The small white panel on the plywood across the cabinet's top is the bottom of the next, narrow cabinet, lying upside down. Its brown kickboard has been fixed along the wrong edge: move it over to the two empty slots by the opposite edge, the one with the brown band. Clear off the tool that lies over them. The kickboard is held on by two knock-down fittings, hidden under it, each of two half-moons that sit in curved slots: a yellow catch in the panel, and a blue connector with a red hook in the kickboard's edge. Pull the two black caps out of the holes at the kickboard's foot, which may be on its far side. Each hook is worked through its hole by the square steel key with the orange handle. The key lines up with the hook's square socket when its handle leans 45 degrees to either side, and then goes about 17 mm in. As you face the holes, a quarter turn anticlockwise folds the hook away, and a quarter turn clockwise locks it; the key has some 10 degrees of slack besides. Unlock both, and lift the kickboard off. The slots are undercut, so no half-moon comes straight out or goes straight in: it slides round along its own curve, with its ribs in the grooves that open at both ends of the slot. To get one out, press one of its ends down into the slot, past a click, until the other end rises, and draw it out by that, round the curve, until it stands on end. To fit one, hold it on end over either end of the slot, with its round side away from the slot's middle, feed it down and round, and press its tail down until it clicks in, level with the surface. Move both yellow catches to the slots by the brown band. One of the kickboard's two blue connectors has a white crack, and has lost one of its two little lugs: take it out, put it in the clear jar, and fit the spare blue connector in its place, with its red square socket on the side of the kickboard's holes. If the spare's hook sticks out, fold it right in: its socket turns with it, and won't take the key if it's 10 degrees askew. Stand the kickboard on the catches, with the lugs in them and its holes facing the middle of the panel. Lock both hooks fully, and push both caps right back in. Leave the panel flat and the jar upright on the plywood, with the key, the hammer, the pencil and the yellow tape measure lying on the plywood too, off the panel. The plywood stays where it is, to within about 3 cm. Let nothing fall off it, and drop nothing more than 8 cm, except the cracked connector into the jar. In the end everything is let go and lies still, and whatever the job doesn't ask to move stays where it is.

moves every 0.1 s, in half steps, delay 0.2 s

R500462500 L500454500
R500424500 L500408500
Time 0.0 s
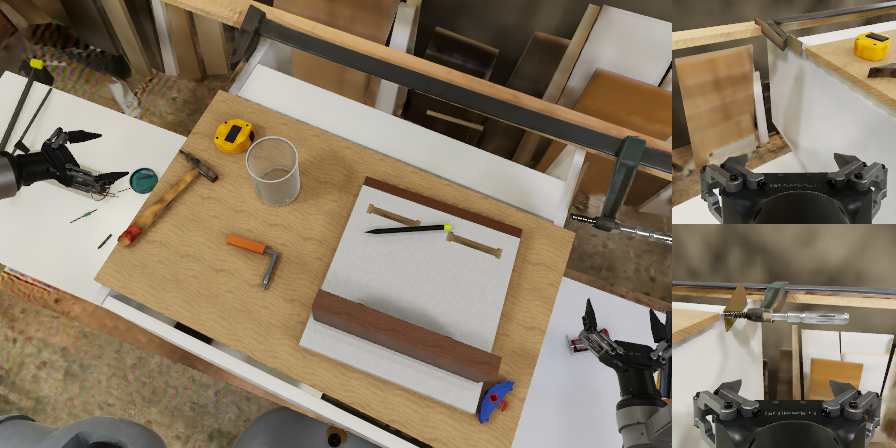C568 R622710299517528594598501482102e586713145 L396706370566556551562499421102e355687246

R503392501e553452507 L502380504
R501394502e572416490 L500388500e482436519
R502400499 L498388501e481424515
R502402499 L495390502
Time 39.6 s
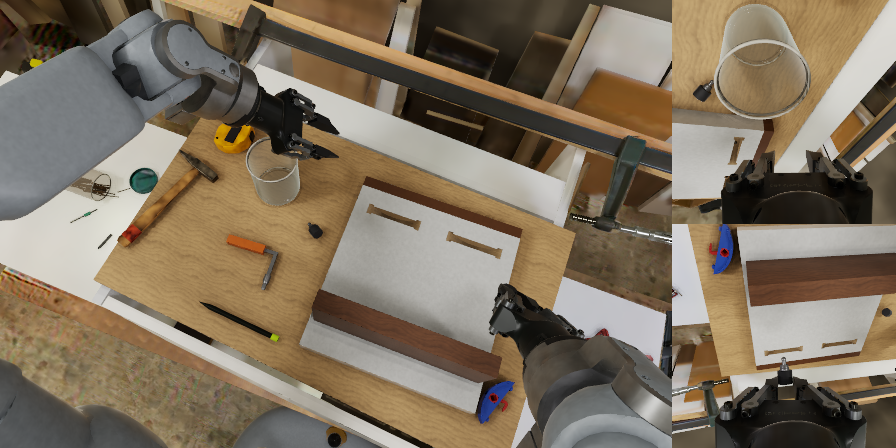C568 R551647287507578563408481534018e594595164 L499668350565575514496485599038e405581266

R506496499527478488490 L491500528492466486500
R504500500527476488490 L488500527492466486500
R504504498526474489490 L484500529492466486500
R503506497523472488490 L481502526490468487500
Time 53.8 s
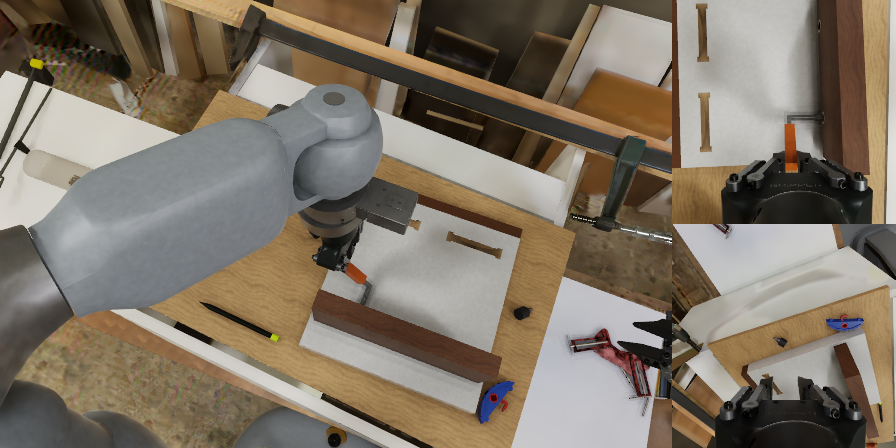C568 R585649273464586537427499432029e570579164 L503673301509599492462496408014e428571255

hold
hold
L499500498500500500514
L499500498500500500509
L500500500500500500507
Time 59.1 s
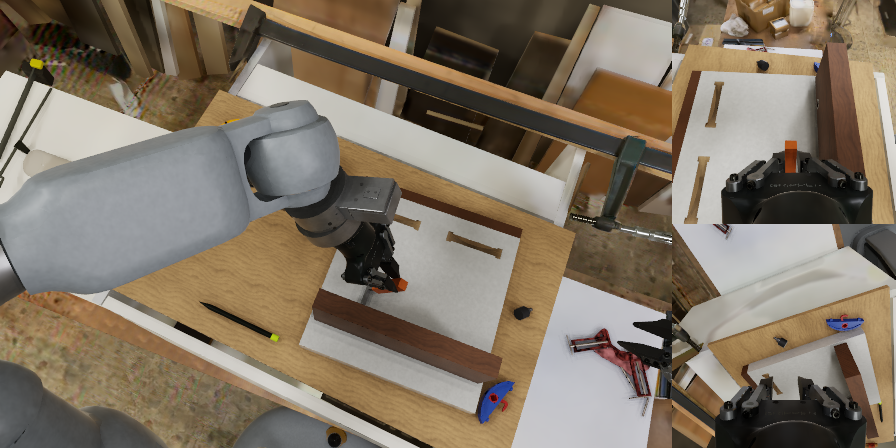C568 R585649273464586537427499432029e570579164 L523672293541589481468495405014e418575262

L514514496507500515490
L514514496507500515490
L510510498503502507490
L510510498502502505490
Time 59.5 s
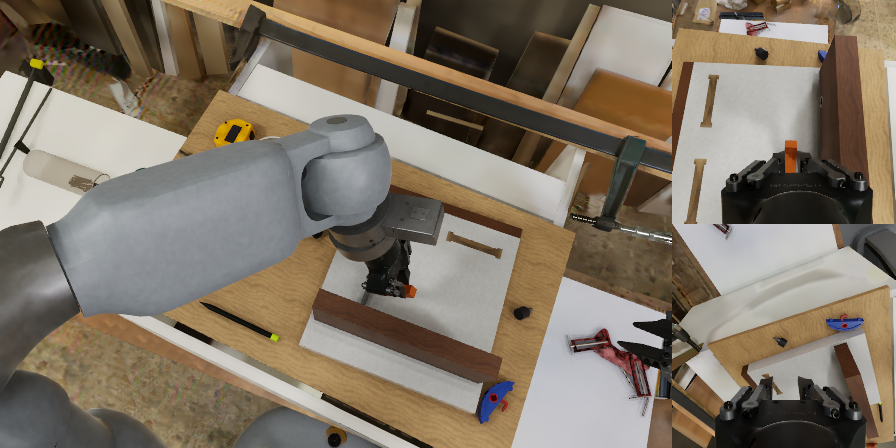C568 R585649273464586537427499432029e570579164 L526675292532594485469496405014e429572259

L510512498504500509490
L511514495506500513490
L511514495505502511490
L509508496502502505490
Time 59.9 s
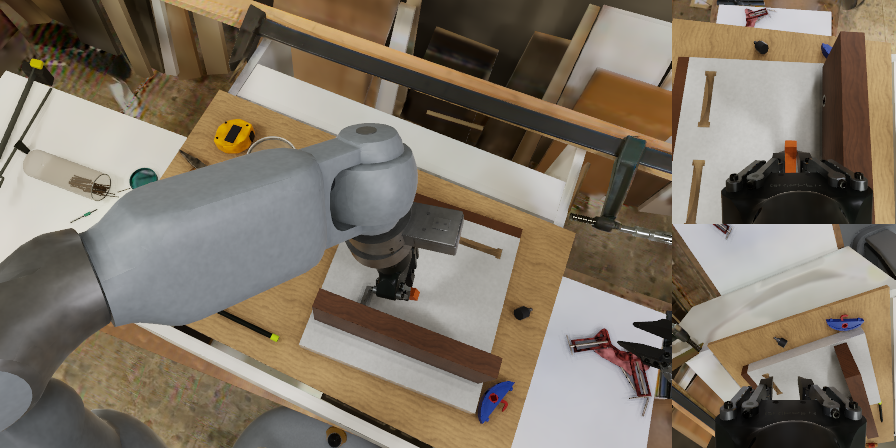C568 R585649273464586537427499432029e570579164 L527677292525596488469496405014e435572257

L505506498
L505504498e499504512
L505502498
L504502498
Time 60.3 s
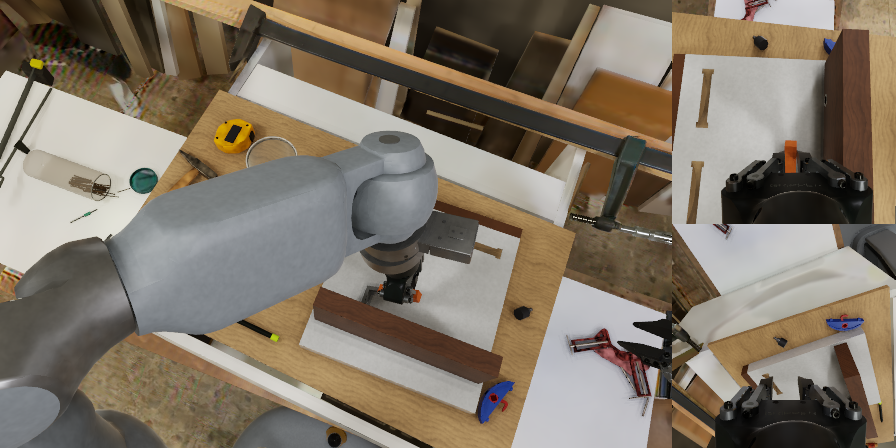C568 R585649273464586537427499432029e570579164 L527678292523597489469497405014e438571256

L504502498
L504502498
L504502498
L504502498
L504502498
L504502498
L504502498
L504502498
L504502498
L500494500498498490504
L495488502497496479500
L492482506497494473500
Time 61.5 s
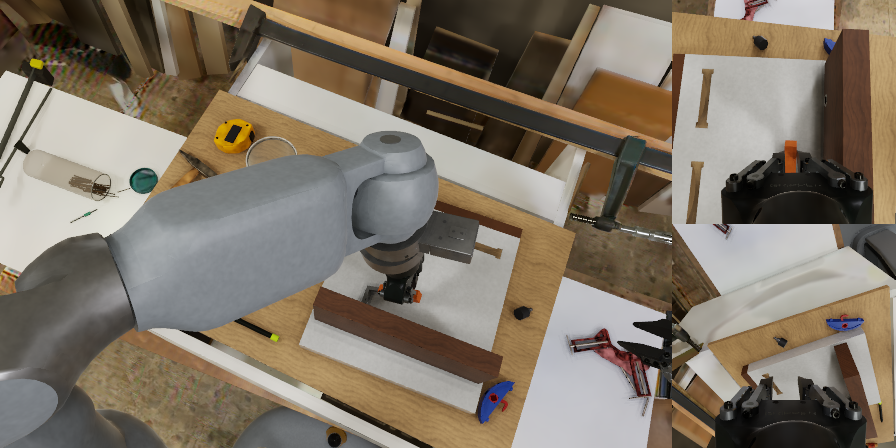C568 R585649273464586537427499432029e570579164 L527677292525596489469497405015e435572258

L489484509497494475500
L494490511496496482500
L498494514497500488500
L500498515497500493500e494502505
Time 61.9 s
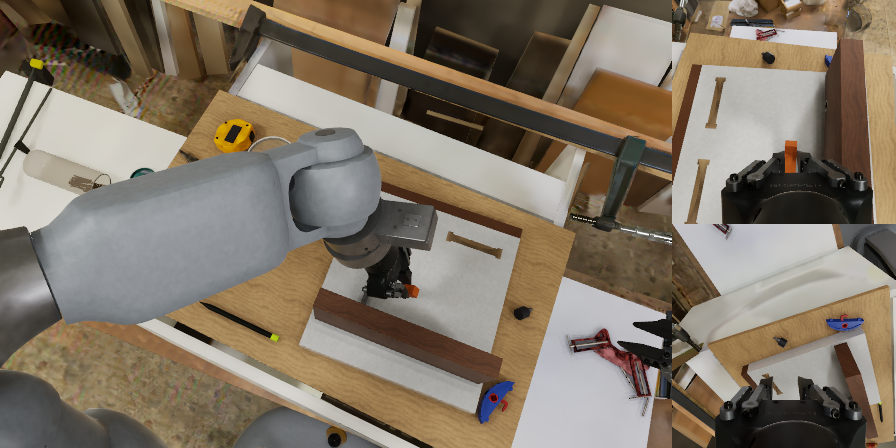C568 R585649273464586537427499432029e570579164 L526674293541590487472499404015e424573259

L499500512e502500499
L499502507
L498500505
L498500505
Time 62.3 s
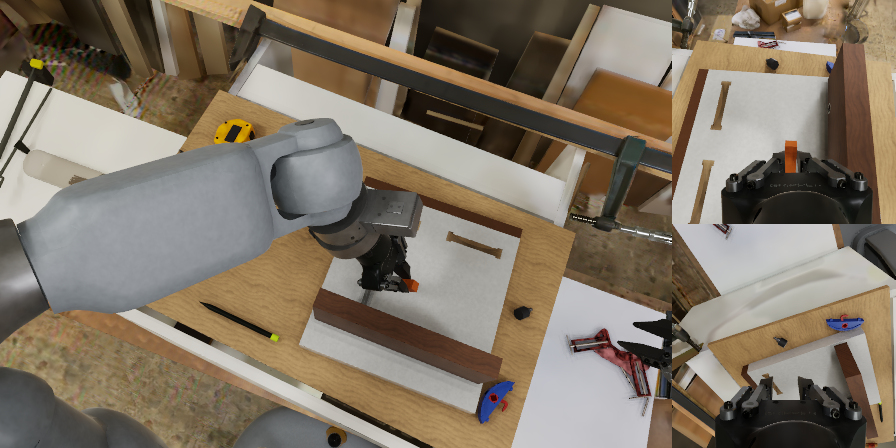C568 R585649273464586537427499432029e570579164 L526674295544589485472498404014e420574261

L498500505
L497500503
L499502503
hold
L485490507494502487500
L472478510488502473500
L460478514484500465500
L460482509484502465500
L458486510484502465500
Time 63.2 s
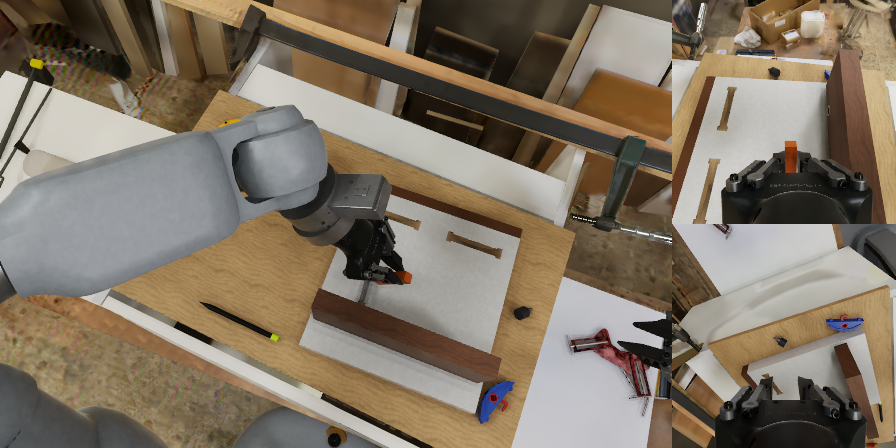C568 R585649273464586537427499432029e570579164 L522670297558579480471497404014e408579264

L457492511485500467500
L455500512485500467500
L455506512484502465500
L455514512484502465500
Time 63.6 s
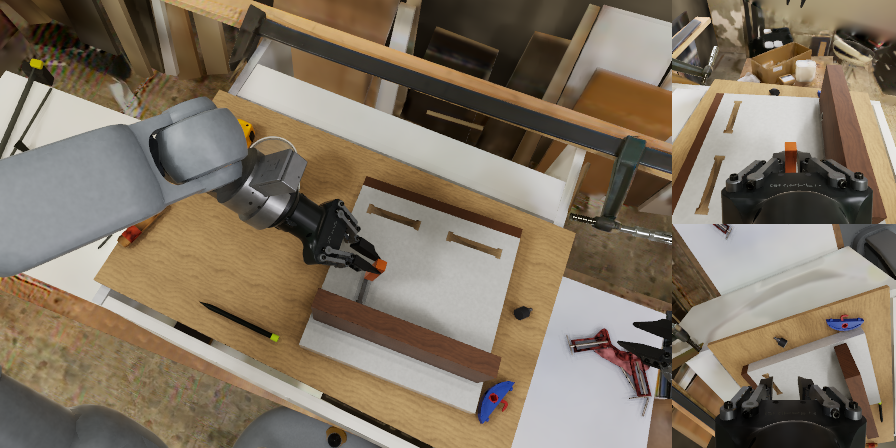C568 R585649273464586537427499432029e570579164 L514666300575560472469496405014e388593269

L457520513485500467500
L465524509486500473500
L470526507488502477500
L477524508491502480500
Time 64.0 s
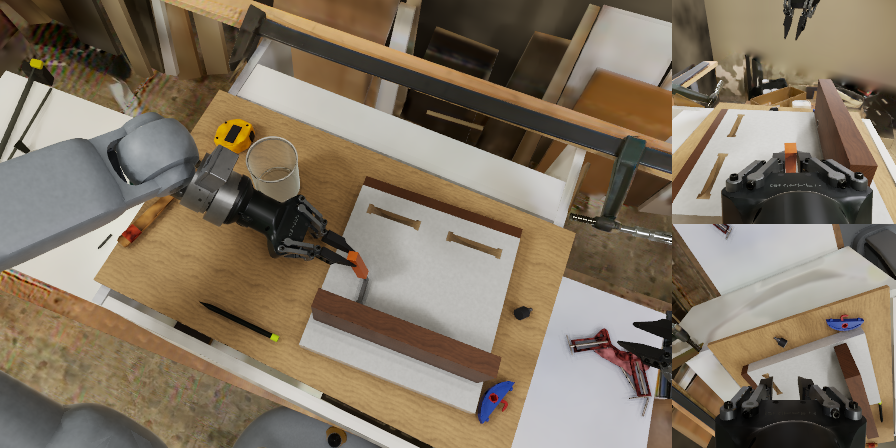C568 R585649273464586537427499432029e570579164 L506668303587537467467495406014e374609274

L481526511491500480500
L498512521495500489500
L514500531
L543488513
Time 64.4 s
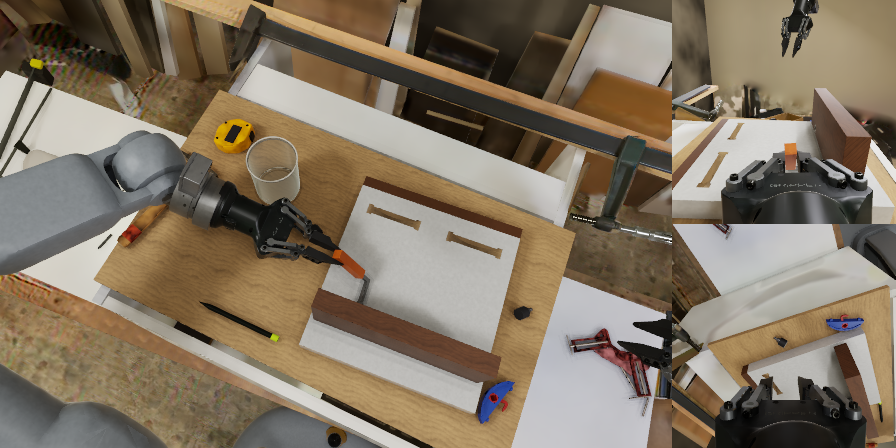C568 R585649273464586537427499432029e570579164 L503672305591522465465494407014e371618278

L561488490
L556492477
L556496473
L564496471
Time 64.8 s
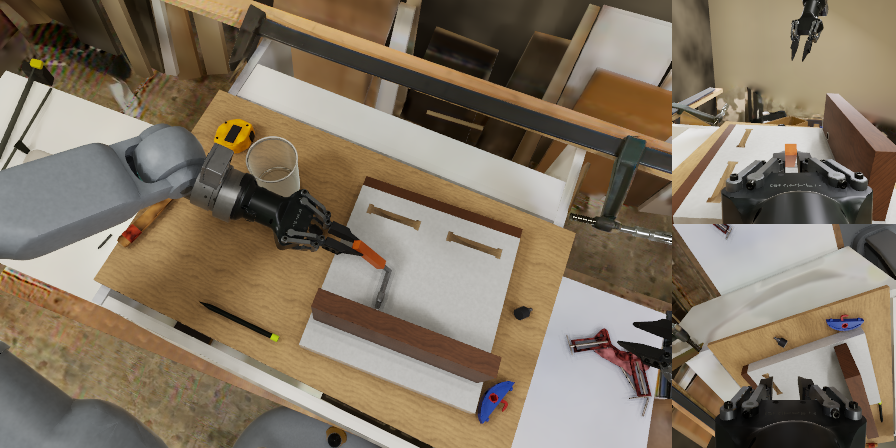C568 R585649273464586537427499432029e570579164 L513670306591523465465495406014e377615283

L551498473
L545502473
L546504475
L544502471
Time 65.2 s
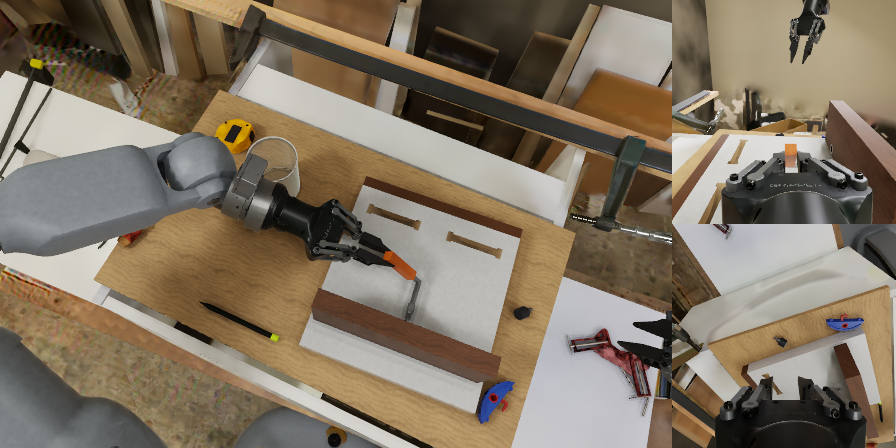C568 R585649273464586537427499432029e570579164 L523669303591523466466494406014e384611287

L527502481
L521502484
L522504486
L521504484
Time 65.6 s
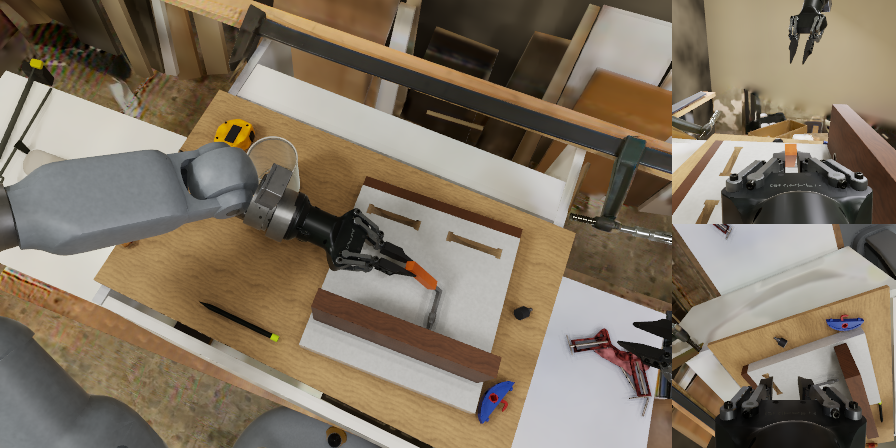C568 R585649273464586537427499432029e570579164 L530670299591523465466494406014e389608289

L518502487
L515500489
L515502489
L515502489
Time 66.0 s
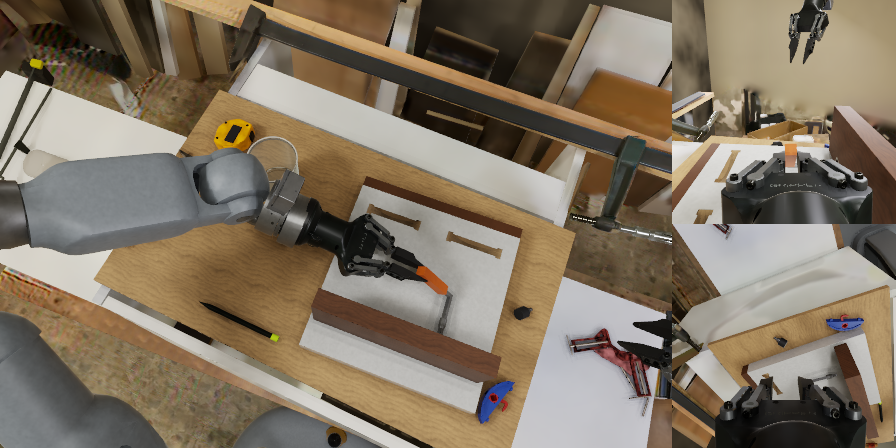C568 R585649273464586537427499432029e570579164 L534670297591523465465494406014e392607291

L515502489
L509500491
L504502494
L500500496
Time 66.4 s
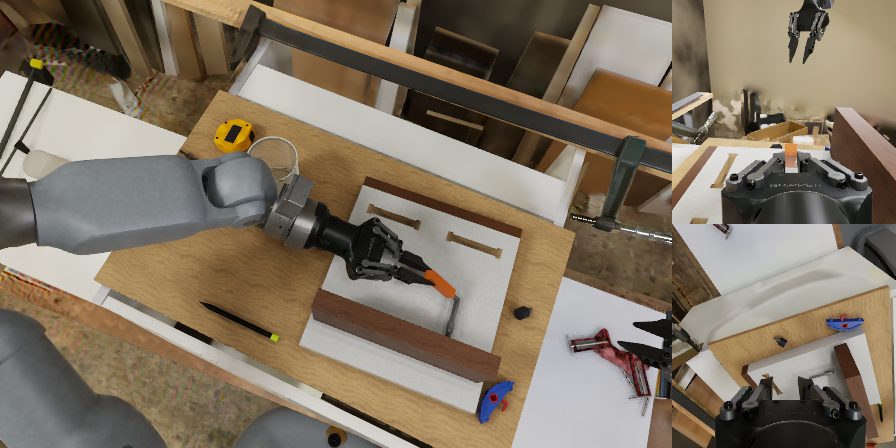C568 R585649273464586537427499432029e570579164 L536670296591523465465494406014e394607292

L500500496
hold
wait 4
L501500497500506500490
L499502494503510501490
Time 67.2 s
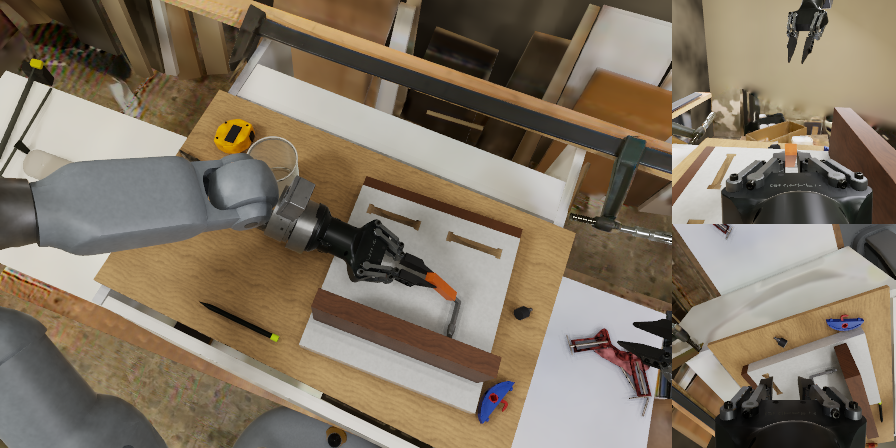C568 R585649273464586537427499432029e570579164 L536670296591523465465494406014e394606292

L499502492504506500490
L495500489
L493500484
L493502485
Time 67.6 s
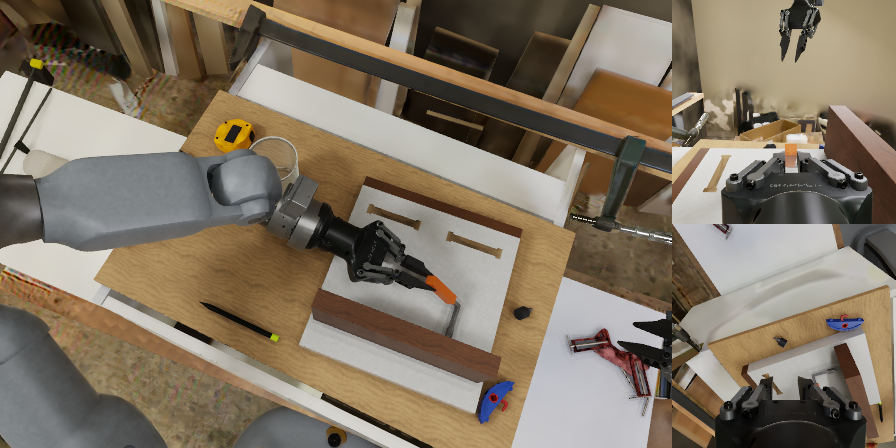C568 R585649273464586537427499432029e570579164 L536670293589524461461496408014e395606292

L494502487
L494502487
L494502487
L494502487
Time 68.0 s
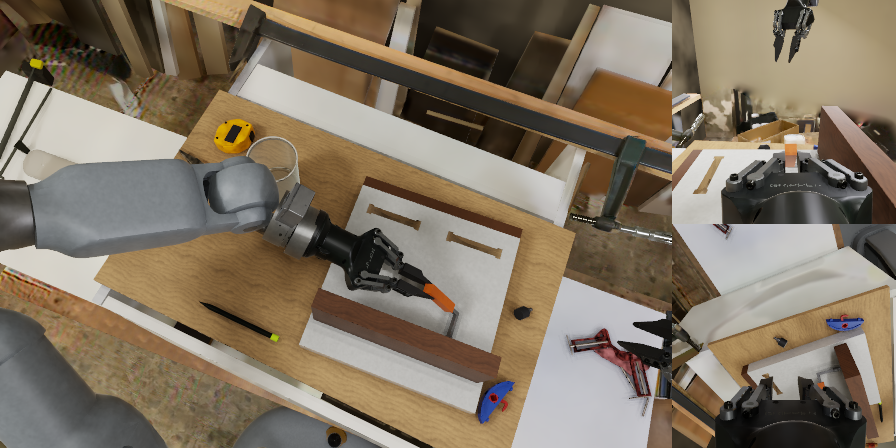C568 R585649273464586537427499432029e570579164 L535670291589524461461496408014e393606291

L494502492
L496500495
hold
hold
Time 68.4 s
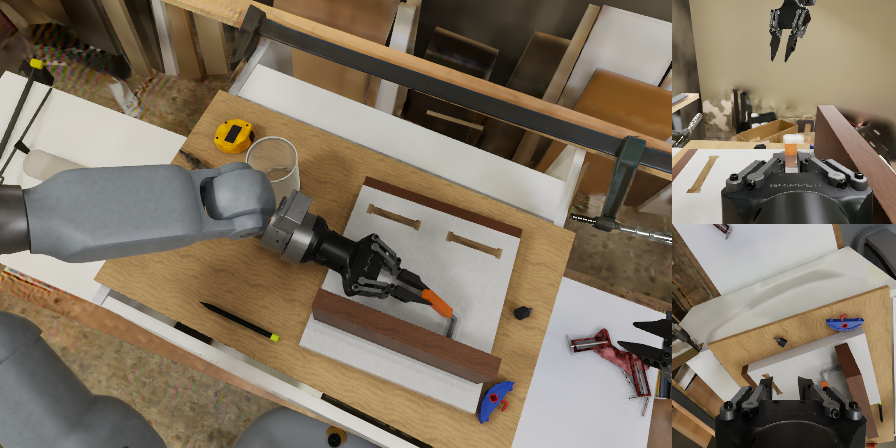C568 R585649273464586537427499432029e570579164 L534671289589524461461496408014e394605290

hold
L516490493506502513490
L533480485512504527490
L544474480517504534490
L547478479516502535490
L550490480516500535490
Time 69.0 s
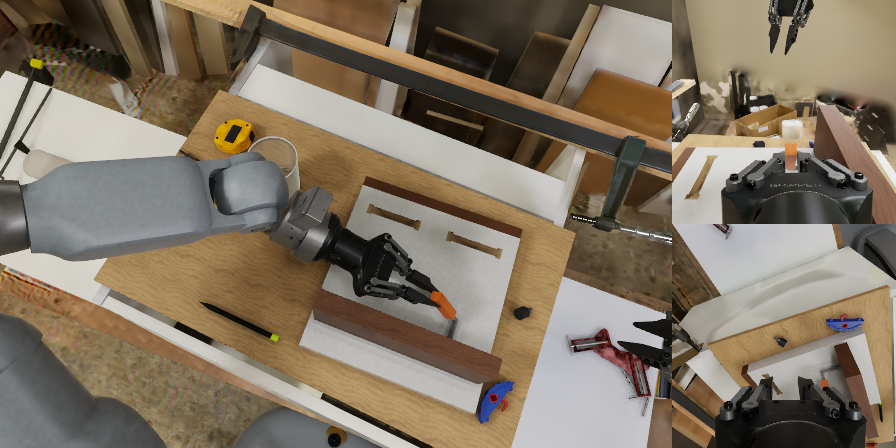C568 R585649273464586537427499432029e570579164 L539668287583541462461495408014e401596285

L552496479516500535490
L550506480516500535490
L548512481516500535490
L543520483515500533490
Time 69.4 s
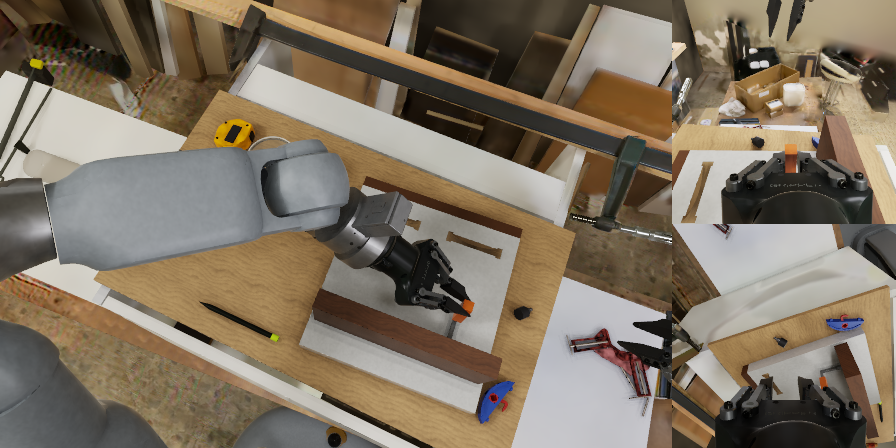C568 R585649273464586537427499432029e570579164 L549668283570564469463495407014e418583277

L535522486512500527490
L525516491508500518490e551496497
L519516494507500515490e538502507
L517518494506500513490
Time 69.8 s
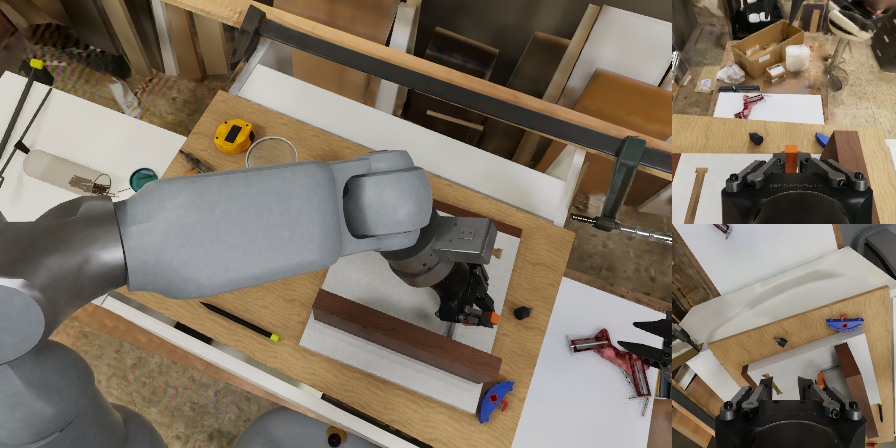C568 R585649273464586537427499432029e570579164 L555671281556579475465496407014e434577271

L516518493506500513490
L509512496503500507490
L507512497503500507490
L507514497504500509490e523506507
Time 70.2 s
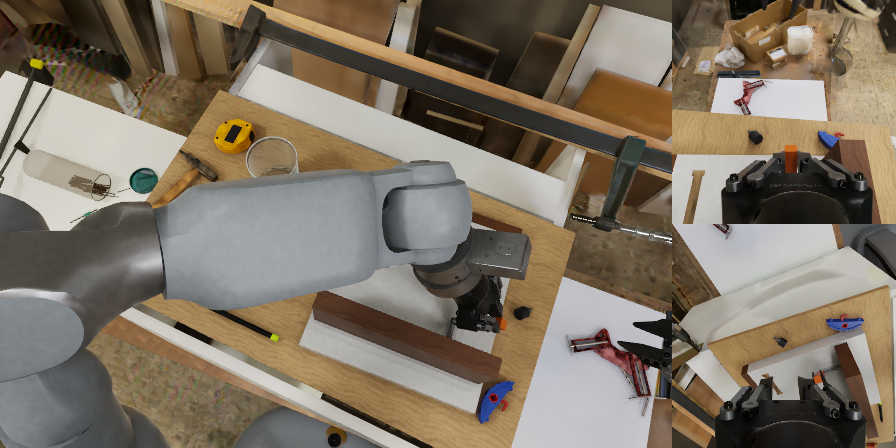C568 R585649273464586537427499432029e570579164 L558674280550584478465496406014e440577270

L509516496505502511490e527506507
L509518496502502510490
L507516497501500508490
L504510500
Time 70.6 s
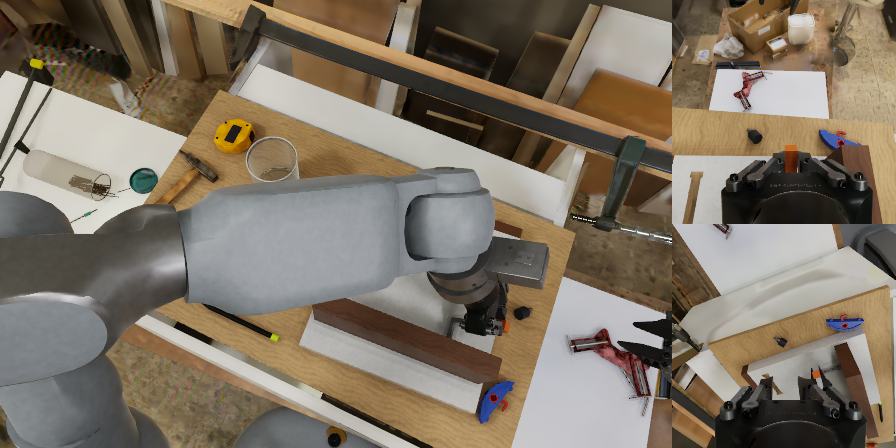C568 R585649273464586537427499432029e570579164 L559676279544587480465496406014e444577270

L502506499
L500504500
L500504500
L500504500
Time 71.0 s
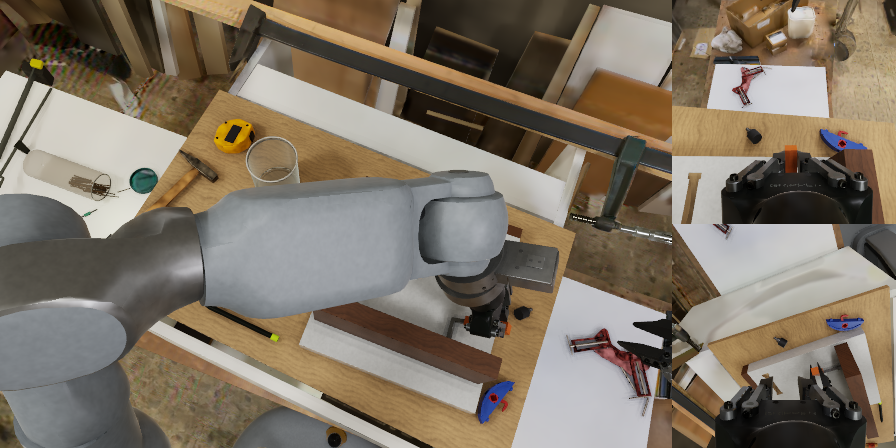C568 R585649273464586537427499432029e570579164 L560677279543588480465496406014e446577270

L500504500
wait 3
L500496509502496495490
L500490520501492488490
L502488528500494489490
L506490532499498492490
L510484528498500495490
L511476530498500495490
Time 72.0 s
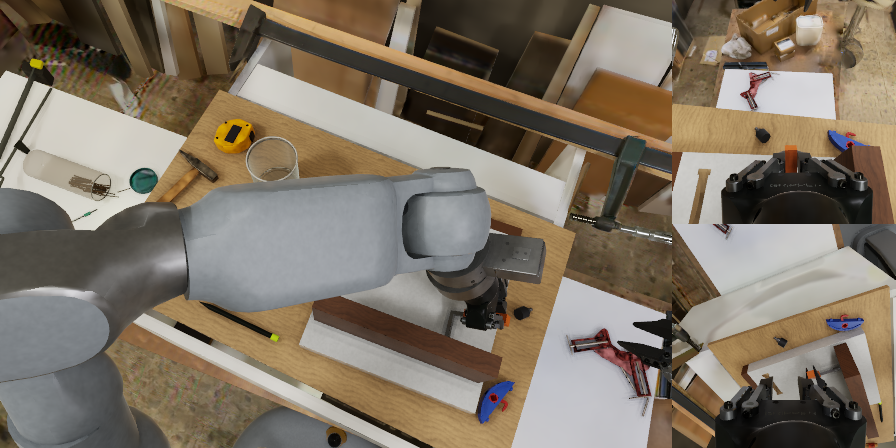C568 R585649273464586537427499432029e570579164 L560676283548586482468498405014e443578272

Re509506491 L497452528503502497490
Re509508491 L481434526506504499490
L488444516
R470504502497496493527 L471460513507508501490
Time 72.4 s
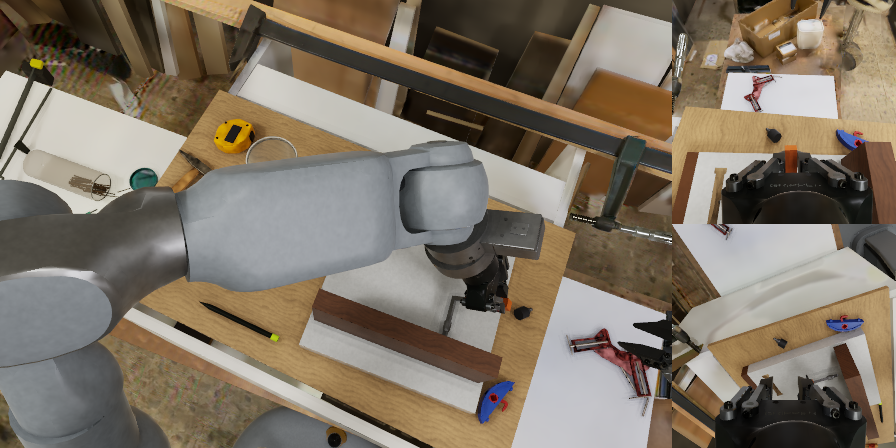C568 R585649273464586537427499432029e570579164 L559670288548586481466499406014e441578272

R443508504492490488527 L445470509511514506490
R425510503489484485519 L437460511513514505490
R426512502489484485505 L433474508512516508490
R426514502489486485500 L430486510513518510490
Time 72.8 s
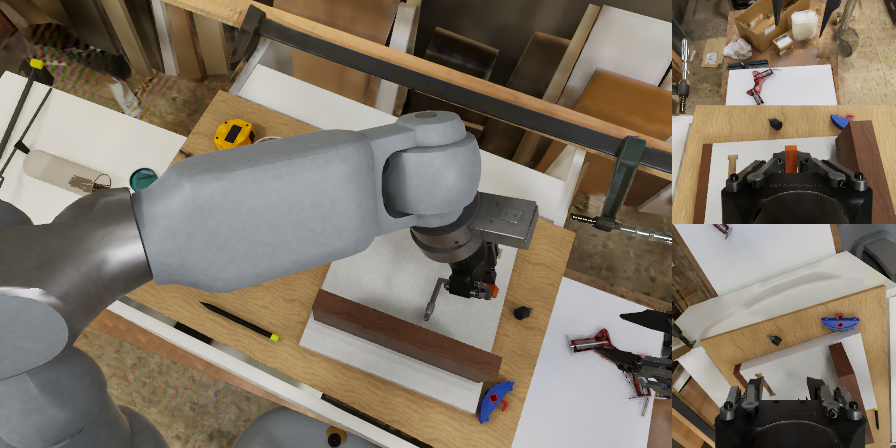C568 R576650273468589532431501428055e566577165 L550663290544589484458504409014e436576268

R428514501489486485500 L430492510513516510490e465490470
R428512501489486485500 L431492507512516508490e463490471
R426512500489486485500 L429494508513518510490
R428512500489486485500e483492516 L429496508513516510490
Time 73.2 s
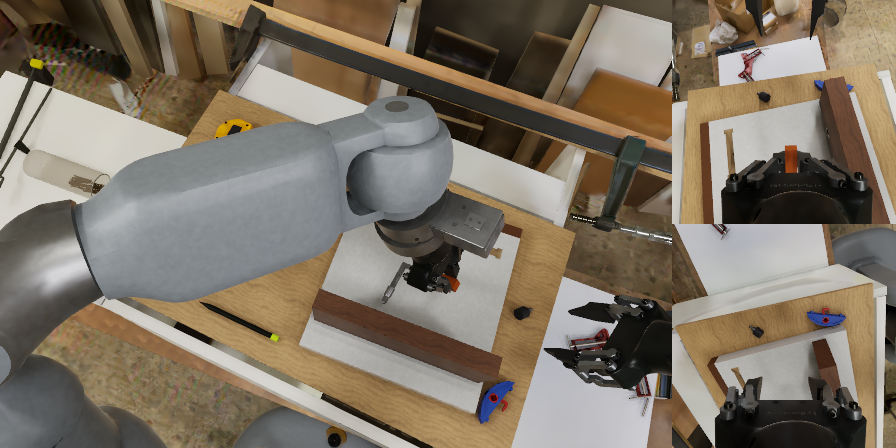C568 R562652274474594523438502421055e558573169 L536662292535593488446510416014e429574263

R430512501489484485500e495496518 L431496507511516510490
R426512502490484487500 L429496508512518512490
R428512501489484485500 L433496508512516512490
R428512501489484485500e487494530 L435494507509516511490e461504491
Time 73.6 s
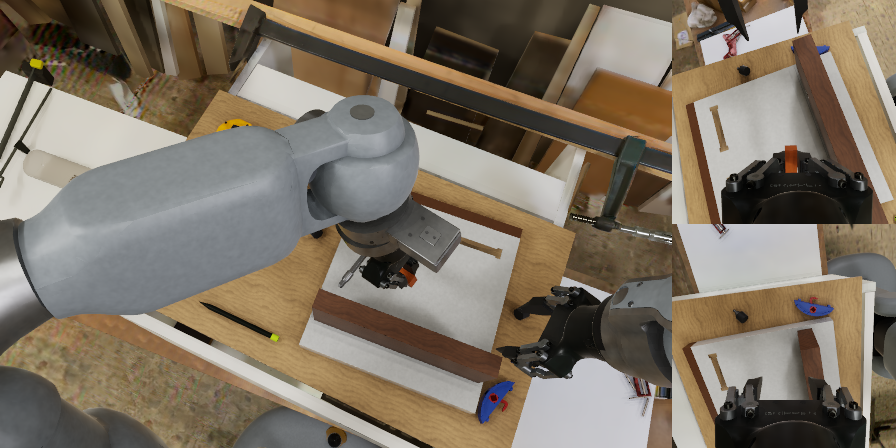C568 R548654275482597514447502415055e553571174 L521662294526596493435512425014e422573259

R426510502491486484500e495496533 L431496507510516513490e462506493
R426508502492486486500 L434496505510516513490
R429508503491484484500 L435496503510518513490
R429510503489484485500e473496547 L433500508510518513490
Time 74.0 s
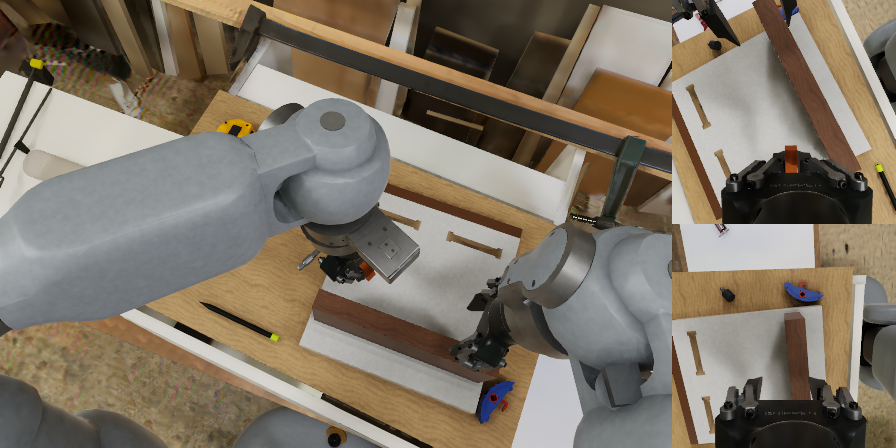C568 R533657275491599506456502410055e548570181 L508662295515599499425511434014e416574257

R429510503489486485500e480498548 L435500507510516513490
R456504504495492494500 L439518505510514513490e483496466
R484500503 L441536505510514513490e487496466
L441544505508512514490
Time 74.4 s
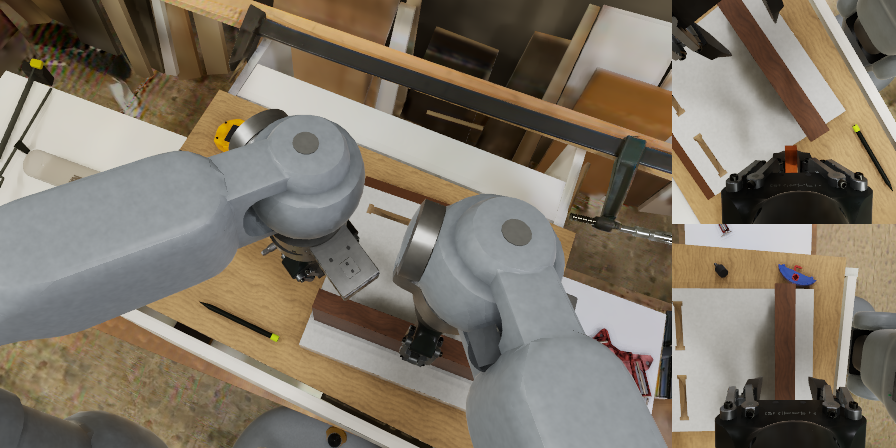C568 R521659275500600499464499407055e543569187 L495664297506600505417508445014e411574253

Re526502504 L452552502505510511490
Re528502505 L463560501503508507490
L466564498503508507490e505496491
L479540496502504505490e508494488
